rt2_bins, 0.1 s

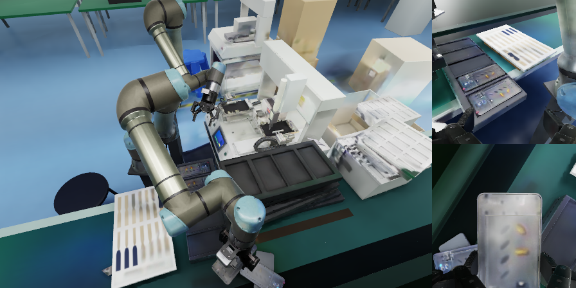R 496 -733 176, -5 -10 -99, -77 64 -3, 75. L 311 -137 225, -25 -75 -61, -95 31 1, 87. Camera 442 -916 963, -5 66 -75, 100 7 0

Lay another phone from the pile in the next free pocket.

0 119 128 134 127 127 115 155 128 128 128 128 128 128 0
